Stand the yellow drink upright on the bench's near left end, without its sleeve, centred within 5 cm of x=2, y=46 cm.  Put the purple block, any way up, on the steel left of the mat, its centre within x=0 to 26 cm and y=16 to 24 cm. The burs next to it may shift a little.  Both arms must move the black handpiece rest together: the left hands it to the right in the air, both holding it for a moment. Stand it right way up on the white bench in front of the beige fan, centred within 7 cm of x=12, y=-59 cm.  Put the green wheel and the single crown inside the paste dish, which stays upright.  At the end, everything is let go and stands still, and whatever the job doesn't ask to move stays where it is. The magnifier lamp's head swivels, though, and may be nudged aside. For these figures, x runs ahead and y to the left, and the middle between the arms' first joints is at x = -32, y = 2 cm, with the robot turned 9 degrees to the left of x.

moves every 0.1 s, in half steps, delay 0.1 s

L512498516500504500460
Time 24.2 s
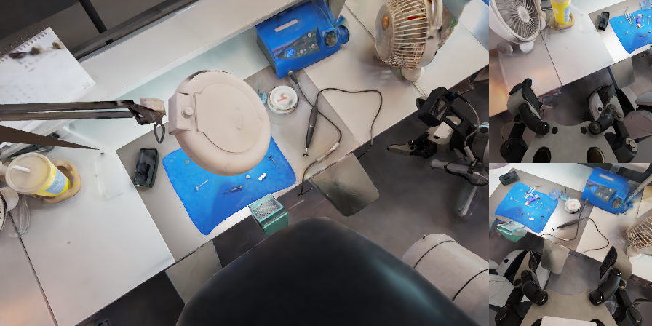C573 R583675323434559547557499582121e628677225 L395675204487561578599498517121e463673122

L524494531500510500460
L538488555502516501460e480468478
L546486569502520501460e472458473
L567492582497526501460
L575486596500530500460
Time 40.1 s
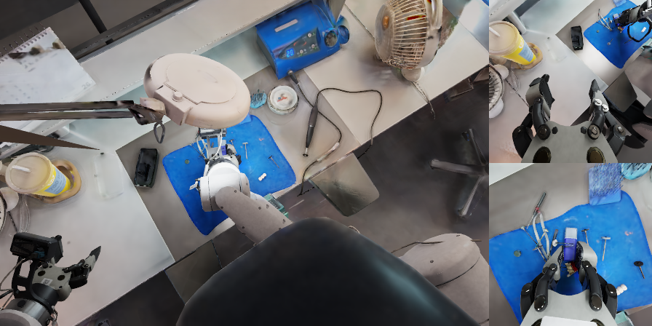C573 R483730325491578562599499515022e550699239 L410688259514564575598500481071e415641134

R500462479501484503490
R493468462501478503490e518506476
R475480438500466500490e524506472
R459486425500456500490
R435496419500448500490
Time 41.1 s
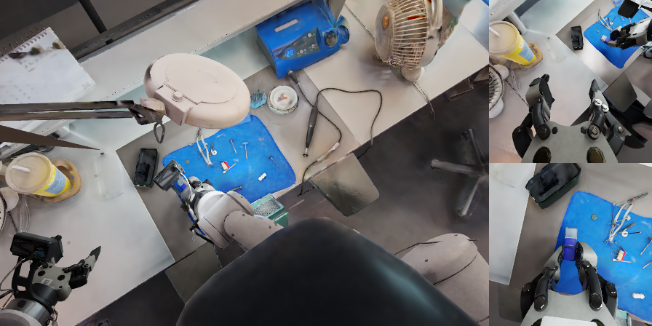C573 R456724293450578537560500580022e555701239 L410688259514564575598500481071e415641134

R439506453502464501490
R453506465502472501490e490496531
R468518475500480500490e497498530
R481526489501488498490
R494534494501494498490
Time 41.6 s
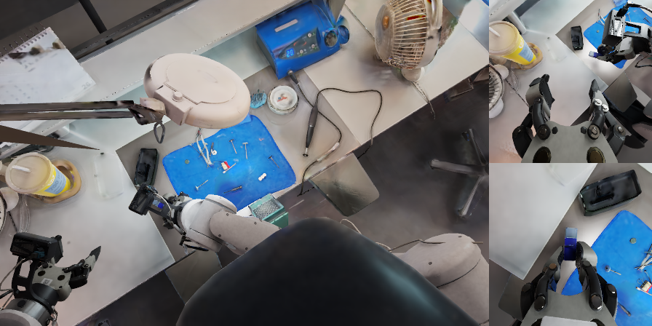C573 R445727285442578524540501592022e553700244 L410688259514564575598500481071e415641134

R497532496
R501522498
R502510496e503500511
hold
hold
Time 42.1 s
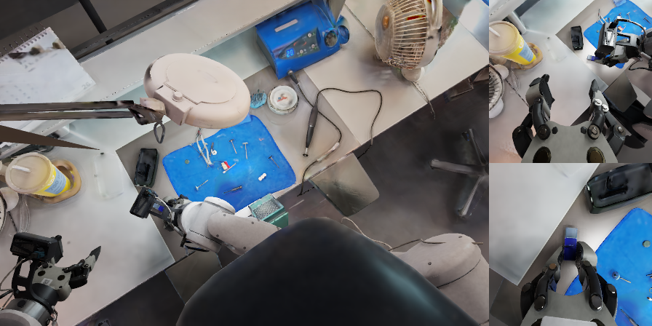C573 R444731284441577524538500592022e554700245 L410688259514564575598500481071e415641134

hold
hold
R502500501501500498514
R502498501501500498506
R504480500
R508464498
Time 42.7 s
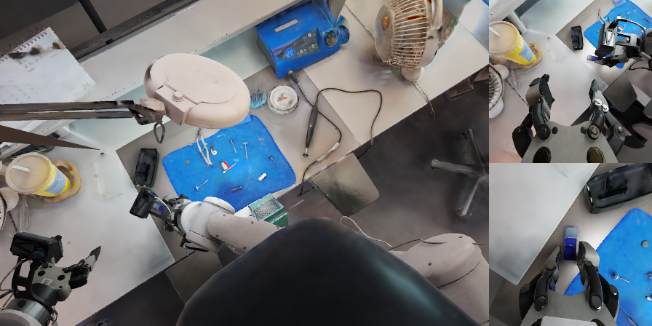C573 R445731284442578524538500592028e553700246 L410688259514564575598500481071e415641134

R510460515498506499500
R516468529497510496500
R523484558497520494500e488492530
R527498579494528490500e481490538
R535508597493532484500
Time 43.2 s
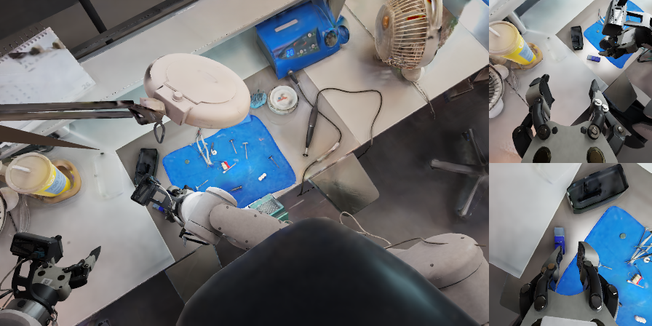C573 R450725294450582528550501586027e551698250 L410688259514564575598500481071e415641134

R539508604491536484500
R531502593491532488500
R526502578493526492500
R517502555495518493500
R514502537496514495500
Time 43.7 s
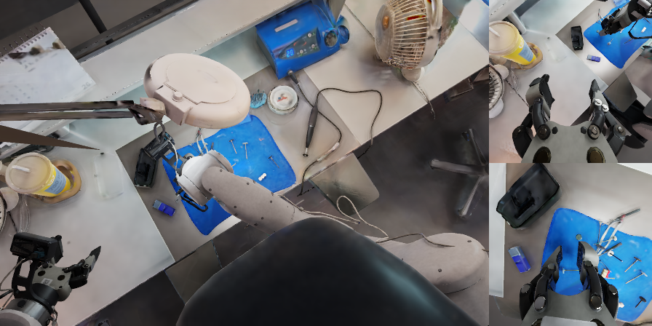C573 R458727315467588533570500571027e545695258 L410688259514564575598500481071e415641134

R506500517496506498500e498494520
R502500505e503496515
hold
hold
hold
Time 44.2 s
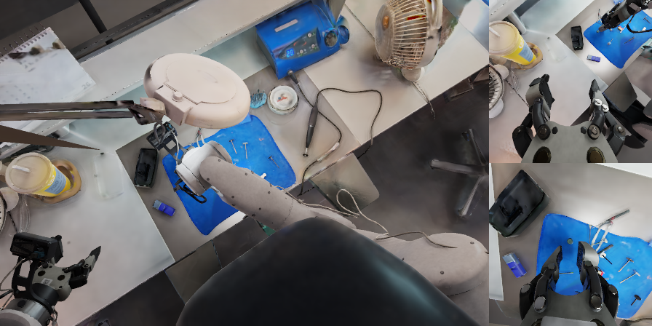C573 R458727317468589532572501569027e543693262 L410688259514564575598500481071e415641134

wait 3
R496510503496500495494
R493520508491500491494
R491518509493500492500
R492514507496500495500
R494512503
R494510506498500499500e501492519
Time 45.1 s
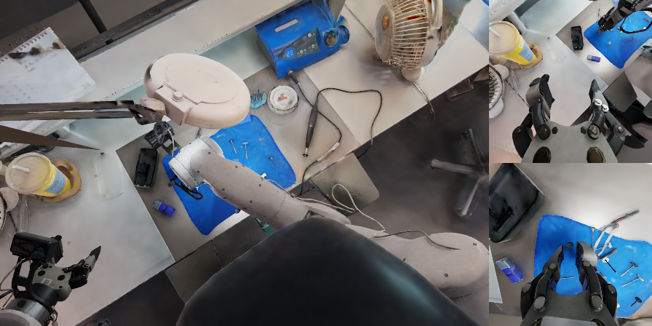C573 R457732318474592528572500569022e541690264 L410688259514564575598500481071e415641134

R495510504e503494520
R499510511
R498506504
hold
R501504498
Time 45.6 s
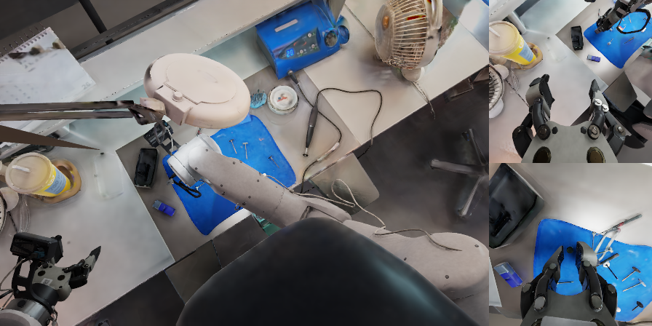C573 R456733319474592528572500569022e541689267 L410688259514564575598500481071e415641134

R501504498
R501504498
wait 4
R500502500498500499479
R500500500498500499479
R501500498498500499490
R501500498500500500490
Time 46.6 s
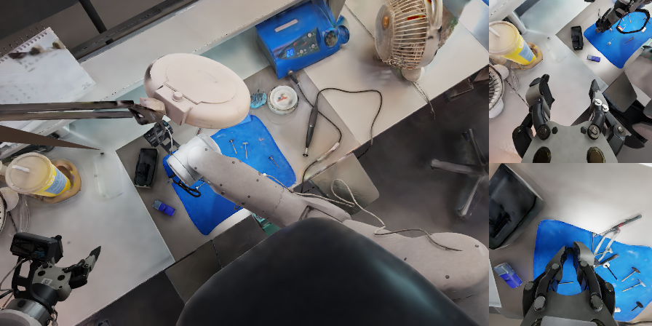C573 R456733320474592528572500569011e542691266 L410688259514564575598500481071e415640134

R501500498500500500490
hold
R506484494506496506490
R510466490512492511490
R529456489517486519490 L504508509
R548454488519484520490 L510514519500498500500
R580470487517484519490 L517528532497496501500
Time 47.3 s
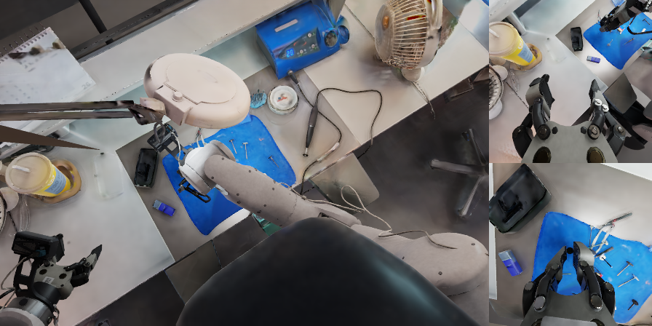C573 R462726316462587533566500575011e554695263 L411689261514564576598500482071e413634139

R597480485515482518490 L522536544
R622486503513482514490 L530552553496498503500
R633486516510482510490 L530566558494496503500e462382664
R633488557506490501490 L548578563493500501500
R623492584499494493490e594474545 L546576571496498500500
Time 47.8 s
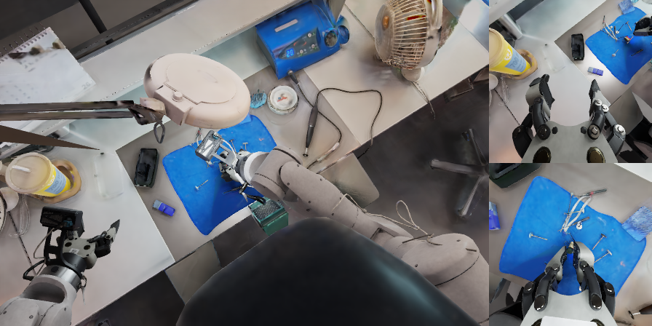C573 R489723317448580531552501585011e581700260 L417700277509563577599501487071e403610166

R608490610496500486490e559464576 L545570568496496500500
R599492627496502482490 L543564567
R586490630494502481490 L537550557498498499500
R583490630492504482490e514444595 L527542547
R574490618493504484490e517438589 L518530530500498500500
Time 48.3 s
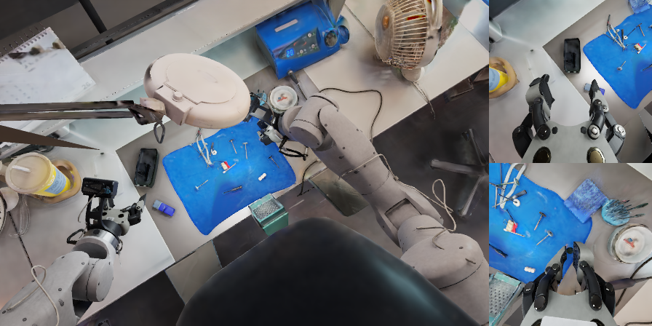C573 R513724344459589522551503586011e591691276 L426713293507564576600500491071e403614192

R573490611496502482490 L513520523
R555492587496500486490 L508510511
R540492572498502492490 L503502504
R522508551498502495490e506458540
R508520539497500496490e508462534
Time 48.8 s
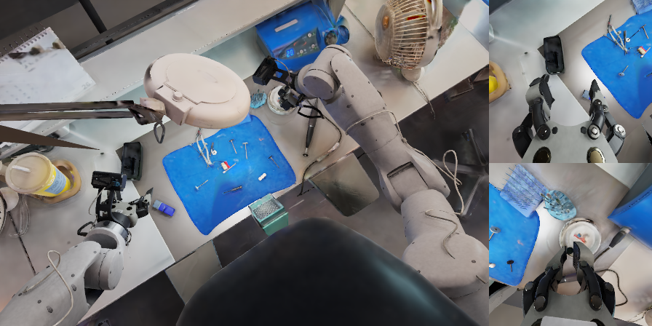C573 R526725363469593517552502585011e591681290 L428716295507564576600500491071e404616197

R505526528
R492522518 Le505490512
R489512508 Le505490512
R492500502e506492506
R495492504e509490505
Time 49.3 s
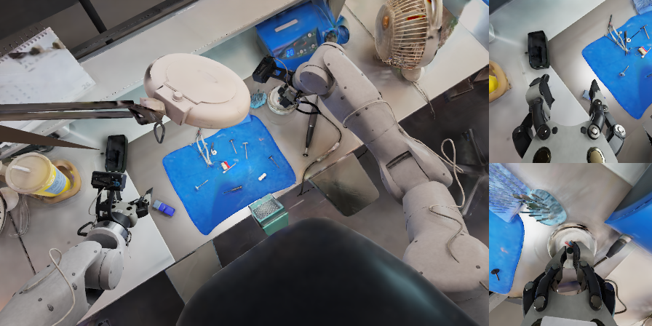C573 R526731366471594516552502585011e591678293 L428716295506564576600500491071e404615198

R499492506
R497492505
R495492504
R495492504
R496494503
